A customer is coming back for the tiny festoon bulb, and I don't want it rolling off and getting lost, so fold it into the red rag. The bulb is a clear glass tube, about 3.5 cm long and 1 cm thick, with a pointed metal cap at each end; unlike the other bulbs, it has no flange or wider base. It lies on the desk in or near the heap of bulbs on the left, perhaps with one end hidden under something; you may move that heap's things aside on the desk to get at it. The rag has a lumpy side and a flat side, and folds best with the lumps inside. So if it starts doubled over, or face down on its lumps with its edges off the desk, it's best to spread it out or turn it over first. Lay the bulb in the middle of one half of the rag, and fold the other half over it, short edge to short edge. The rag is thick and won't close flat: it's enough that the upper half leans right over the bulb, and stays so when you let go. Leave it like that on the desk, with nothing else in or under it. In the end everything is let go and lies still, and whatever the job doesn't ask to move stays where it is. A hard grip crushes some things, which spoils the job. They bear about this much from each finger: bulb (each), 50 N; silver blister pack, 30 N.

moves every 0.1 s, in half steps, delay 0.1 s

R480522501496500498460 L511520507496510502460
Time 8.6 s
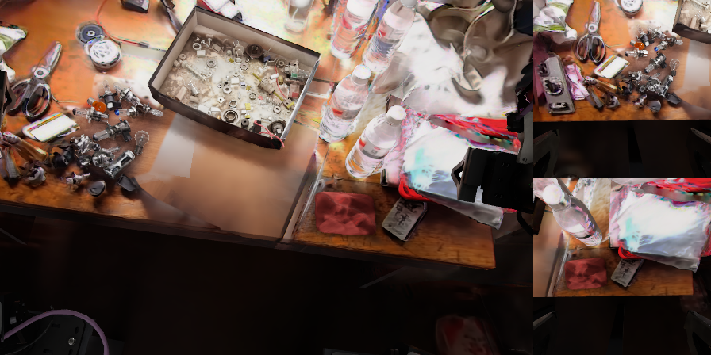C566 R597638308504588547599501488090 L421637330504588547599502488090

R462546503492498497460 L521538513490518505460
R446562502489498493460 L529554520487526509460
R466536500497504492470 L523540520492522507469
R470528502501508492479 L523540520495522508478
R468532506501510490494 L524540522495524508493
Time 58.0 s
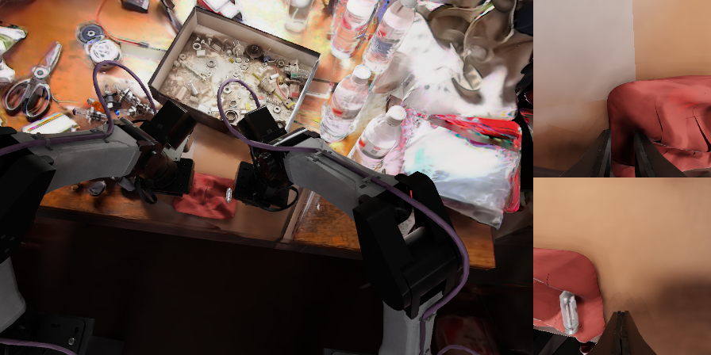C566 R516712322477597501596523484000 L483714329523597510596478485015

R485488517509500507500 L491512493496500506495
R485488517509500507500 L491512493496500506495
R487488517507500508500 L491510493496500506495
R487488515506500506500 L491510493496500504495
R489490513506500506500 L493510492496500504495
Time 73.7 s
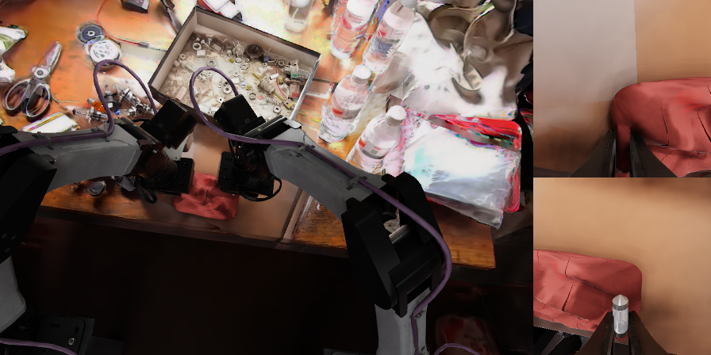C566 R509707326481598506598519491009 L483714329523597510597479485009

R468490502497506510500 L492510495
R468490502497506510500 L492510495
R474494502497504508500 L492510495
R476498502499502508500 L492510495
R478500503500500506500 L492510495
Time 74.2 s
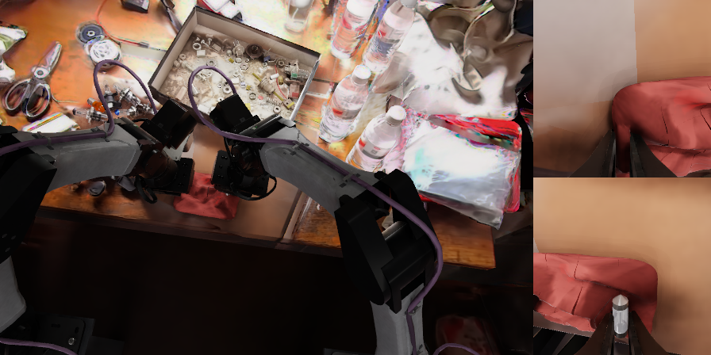C566 R507708326479598504597521486009 L483714329523597510597479485009

R480496503500500506500 L492510495
R482492501502498506500 L492510495
R482488501502498506500 L492510495
R484488501502498506500 L492510495
R484488501 L492510495
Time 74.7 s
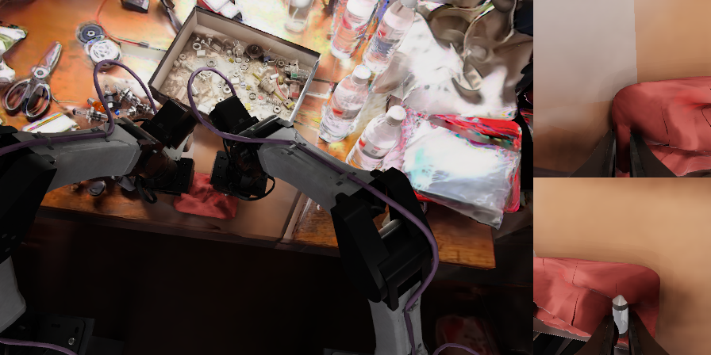C566 R506709327478598503596522485009 L483714329523597510597479485009

R484488501 L492510495
R486488501 L492510495
R488488501 L492510495
R492490501 L492510495
R494492500 L492510495
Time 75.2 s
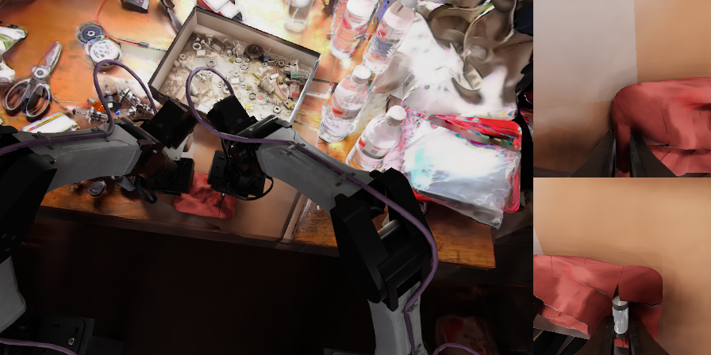C566 R505709327477597504596523486009 L483714329523597510597479485009

R496494500 L494510494
R498494500 L494510494
R498494500 L492510495
R500496500 L492510495
R500496500 L492510495
R500496500 L492510495
R500496500 L492510495
R500496500 L492510495
L492510495
L492510495
L492510495
L492510495
L492510495
L492510495
L492510495
R502486500 L492510495
R502476500 L494510494
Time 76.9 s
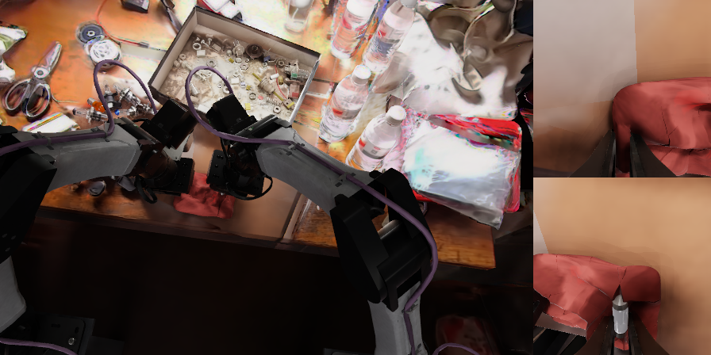C566 R504708327476597504596524486009 L483714329523597510596479485009

R504468500 L494510494
R506464502 L492510495
R508476501 L492510495
R508488501 L492510495
R510498501 L492510495
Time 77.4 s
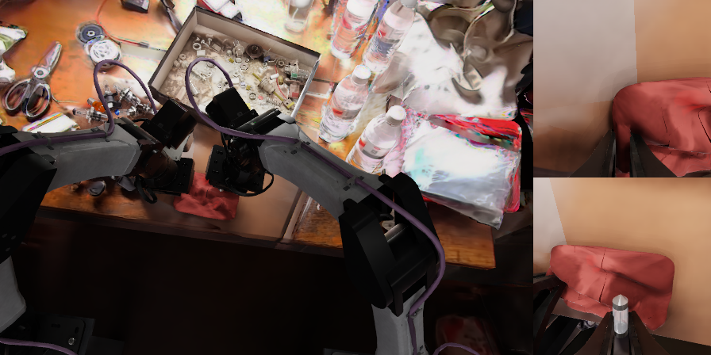C566 R504703327475597504596525486009 L483714329523597510596479485009

R510502501 L492510495
R508502503 L492510495
R508500503 L492510495
R506500506 L492510495
R506500506 L492510495
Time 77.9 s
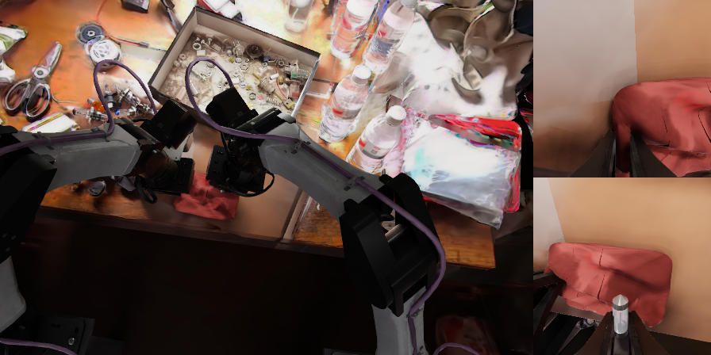C566 R504702326475597503596525486009 L483714329523597510596479485009

R504500506 L492510495
R502500504 L492510495
L492510495
R502512502 L494510494
R502520502 L494510494
R502522500 L492510495
R502530498 L492510495
R504536496 L492510495
R506542494 L492510495
R506538494 L492510495
R506540494 L492510495
